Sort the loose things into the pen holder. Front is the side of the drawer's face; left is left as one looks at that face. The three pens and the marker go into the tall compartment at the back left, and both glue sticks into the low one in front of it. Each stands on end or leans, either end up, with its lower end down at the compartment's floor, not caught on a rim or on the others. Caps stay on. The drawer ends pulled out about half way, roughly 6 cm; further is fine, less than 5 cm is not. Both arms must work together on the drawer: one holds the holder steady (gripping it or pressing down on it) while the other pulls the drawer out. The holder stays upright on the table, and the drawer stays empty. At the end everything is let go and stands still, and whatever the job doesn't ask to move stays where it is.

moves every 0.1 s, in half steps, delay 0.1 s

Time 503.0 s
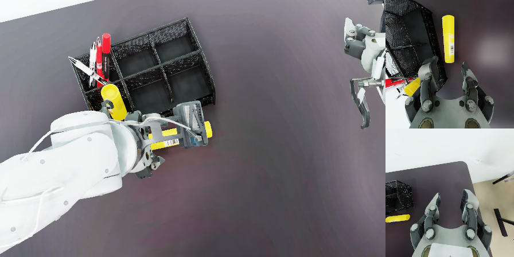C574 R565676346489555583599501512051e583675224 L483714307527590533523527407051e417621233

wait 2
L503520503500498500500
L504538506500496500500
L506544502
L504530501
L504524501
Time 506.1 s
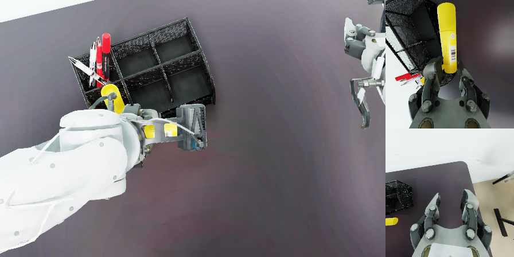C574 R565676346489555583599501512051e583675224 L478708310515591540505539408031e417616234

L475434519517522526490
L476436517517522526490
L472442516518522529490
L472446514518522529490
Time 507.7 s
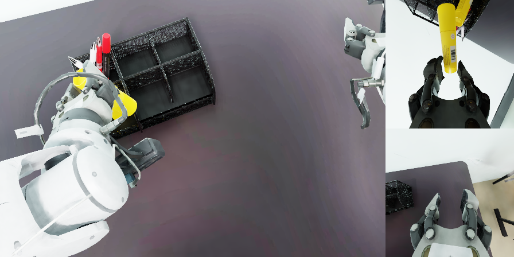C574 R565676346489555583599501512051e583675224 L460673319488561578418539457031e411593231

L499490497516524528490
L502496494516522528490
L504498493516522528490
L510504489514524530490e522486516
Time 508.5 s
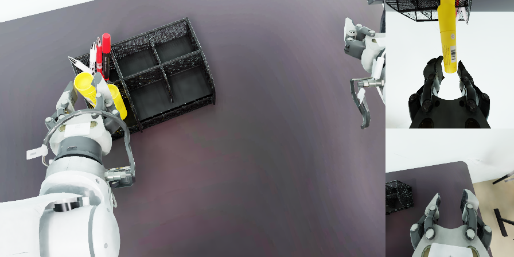C574 R565676346489555583599501512051e583675224 L461672317494539592401509489031e416589235

L513508492508514515490
L511510491506512514490
L506508494504506508490e518496510
L505502497e513494506
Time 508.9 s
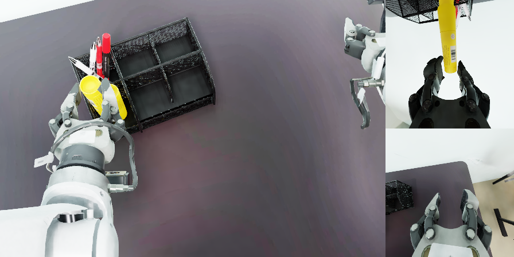C574 R565676346489555583599501512051e583675224 L463673316497535594400501496031e418590236

hold
hold
hold
L501506498499504508490
L499514496498506514490
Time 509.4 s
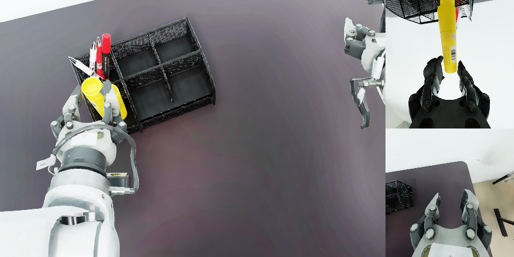C574 R565676346489555583599501512051e583675224 L463674315498534594400500497031e419590237

L496538501499504508490
L495556509
L491570508
L491568510
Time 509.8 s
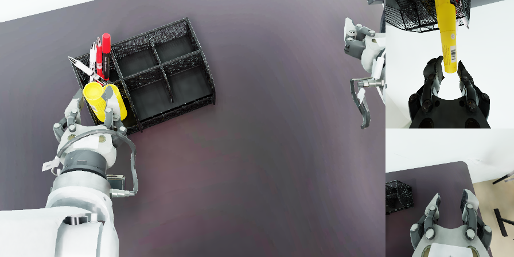C574 R565676346489555583599501512051e583675224 L462682316498534594400495499031e422594239

L494542506
L497538501
L501540503
L498544499
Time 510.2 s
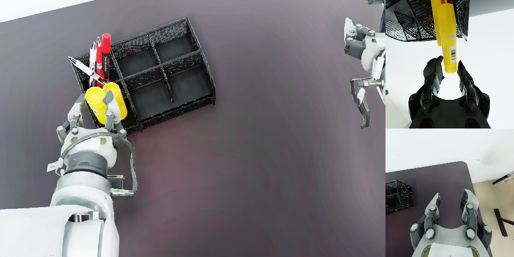C574 R565676346489555583599501512051e583675224 L461691318498534594400495499031e424601240

L501526498
L501520496
L503520497
L504524495
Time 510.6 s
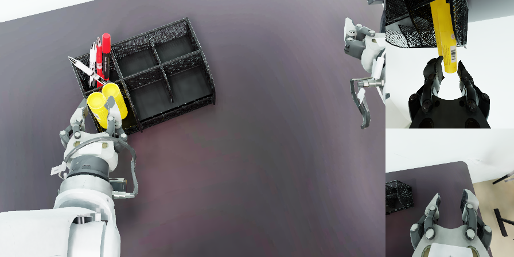C574 R565676346489555583599501512051e583675224 L461696318498534594400495499031e425606241

L504520495
L504518495
L503516497
L503516497
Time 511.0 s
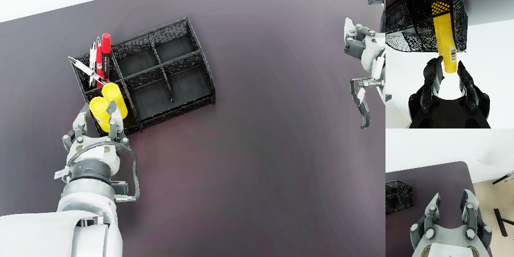C574 R565676346489555583599501512051e583675224 L461700317498534594400495499031e426609241

L503512497
L503508497498500499514
L503506499500502500512
L503504499500502500510
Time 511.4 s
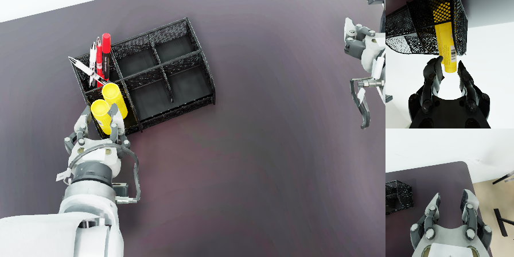C574 R565676346489555583599501512051e583675224 L461702317498534594400495499036e426611241

L501504498
L503502497
L503502497
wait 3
L499480483501498498500
L498458468501496496500
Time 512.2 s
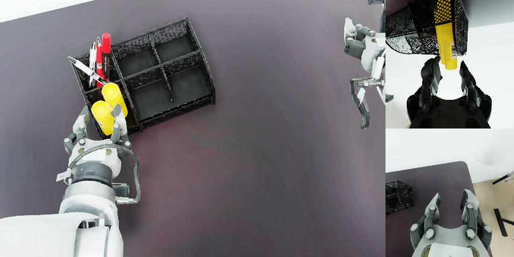C574 R565676346489555583599501512051e583675224 L461702316498534594400495500041e426610241

L495456477503486484500
L494464492506478475500
L495474496507474471500
L495484496505474470500
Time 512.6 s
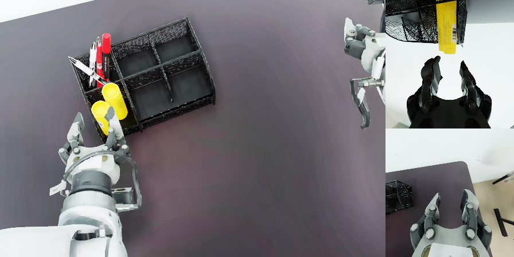C574 R565676346489555583599501512051e583675224 L461694312492532594401507489041e421609238

L496488499506474468500
L494488498505474470500e478542476
L494490500505474470500e480544477
L491490501507474471500
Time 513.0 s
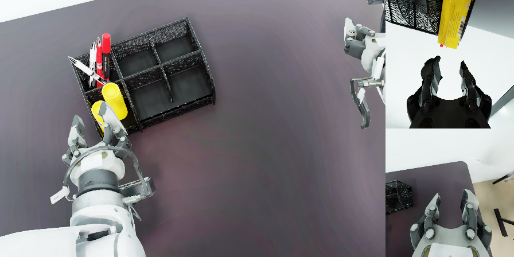C574 R565676346489555583599501512051e583675224 L460691312482531593408529472041e418616235

L492490504507474471500
L491490503505474470500
L490490505507474471500
L489490507507472471500e497542482
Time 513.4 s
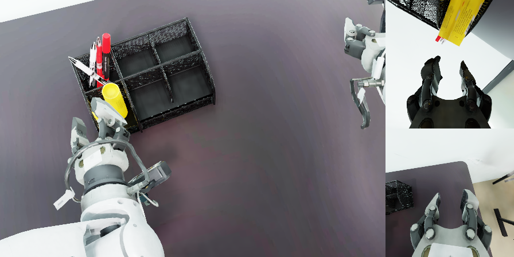C574 R565676346489555583599501512051e583675224 L459688313472532591423549459041e417622232

L491494508505472472500e500544481
L489496507505472470500
L489494507507474471500
L493492508507476471500
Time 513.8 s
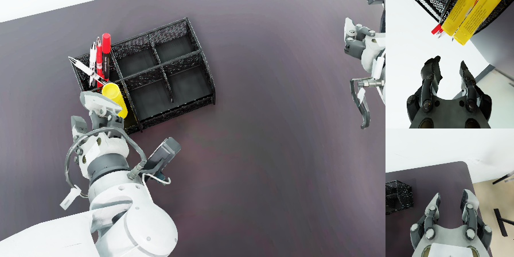C574 R565676346489555583599501512051e583675224 L457686314461535586445566449041e418629230

L493494510505474472500
L493494510505474472500
L493494510507474471500e513538485
L491496510507474471500e519574462
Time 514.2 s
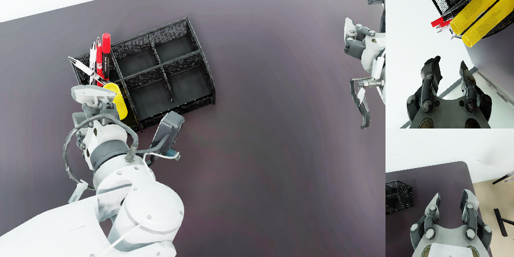C574 R565676346489555583599501512051e583675224 L455685316454539580469577444041e420633229

L491502510505472470500
L489506507503472470500
L489506507506472468500
L489504507505472470500
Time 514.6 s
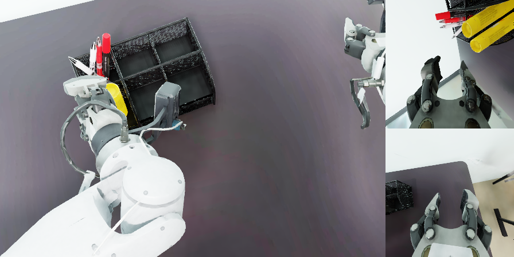C574 R565676346489555583599501512051e583675224 L454684319449546573496584445041e426647222

R498500499502494492500 L491504510505474470500
R497502497505488485500 L491508508506474468500
R488508492510484476494 L490504511505474470500
R480512485512480470494 L493504510505474472500e545522496
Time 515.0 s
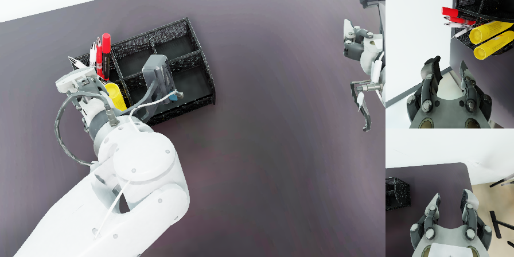C574 R564676346489553584598493518050e585675223 L452684321447553566524584451041e433653220

R466520476510478468493 L493506510505472470500e545520498
R460522475510478468500 L493510508503474470500
R447530468510478470494 L490506511505474470500
R444532465510478470500 L490506511505474470500
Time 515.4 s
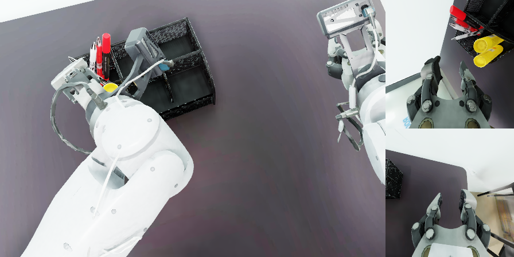C574 R557679342488548587590469530042e591674218 L451685323448562559550578462041e441656220

R439536461507478471494 L493504510505476472500e537506503
R439534461509480473500 L494502511506478475500e539508502
R454526473506486481500 L496508505502484482500
R454528473504486480500 L494508504501484484500
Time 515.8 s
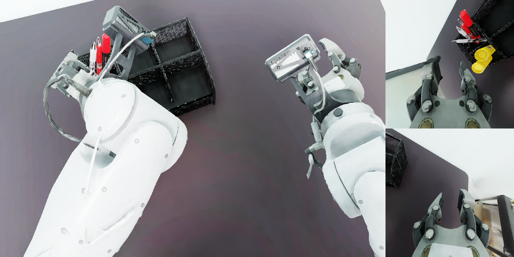C574 R545685335485545588577449539036e595674214 L450686325451569553569568474041e447656221

R448530471507484477500 L496508507505480478500
R450530471506486481500 L496504507504484480500e527502500
R452532472506486481492 L494504506504484482500e529502501
R445534470507484479492 L496510505503480478500
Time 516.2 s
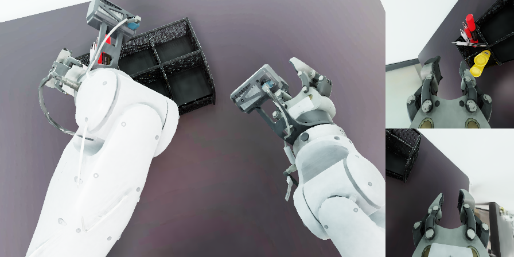C574 R536690330483542589564436543034e596674213 L449687326454574550579559485041e451656222

R448534471506486481495 L494510504502484482500
R449532475506484481482 L496506507504484480482
R443534473507482477483 L496506507505480478482
R451530476506486481490 L496506507504484482489
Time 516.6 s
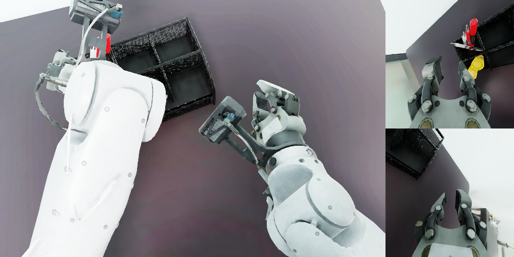C574 R526697324480540589549425545017e595674214 L448689327459579547588547498031e454656223

R450532478506486481500 L498506508504484480500
R446534478510482476500 L498508506505480477500
R454530481506486481500 L496506505504484482500
R455532483507486479500 L496508505502482480500
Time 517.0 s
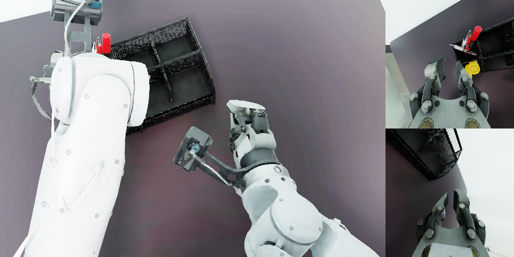C574 R515704319476539589529416545012e593674216 L448691328466583544594533512025e456655224

R454534485510484476500 L498510506506480475500
R464528488506486483500 L496506505504486482500
R470524495505488485500 L497510501503486484500
R473522498506488481500 L499510504504484482500
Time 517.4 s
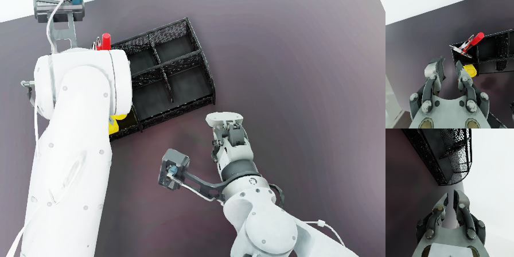C574 R508710317473538589514410542012e590675219 L448692329471585544595520523025e457654225

R474524496506486483500 L497510501503486484500
R482514498504490489500 L498508499502490488500
R489514501504494489500 L500508500502492488500
R492514506506494489500 L499508502501492490500
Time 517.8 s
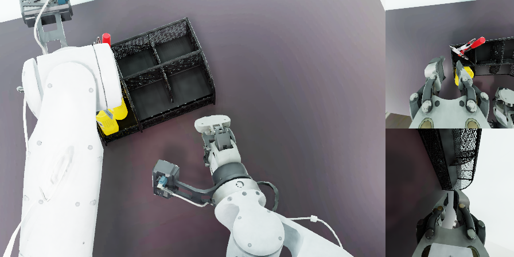C574 R504714316470537588500408539012e589675222 L448693330477587544594509532025e458654225

R492514504503494490500 L498508499501492490500e487498502
R492512504502494492500 L500506500501492490500e483498501
R492510504503492490500 L493504502502492494500
R492512504503492490500 L497504503502494494500
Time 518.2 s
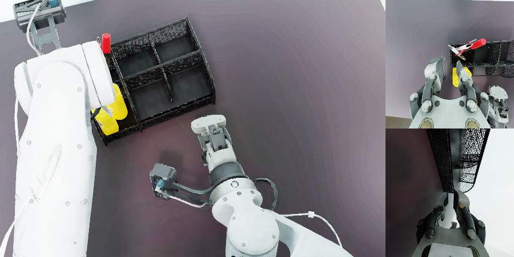C574 R503717317469537587493407537012e588674223 L448695329480588543593503537025e457654225

R494508504504494493500 L497506501501494492500
R497504503 L498504499499496496500
hold
hold
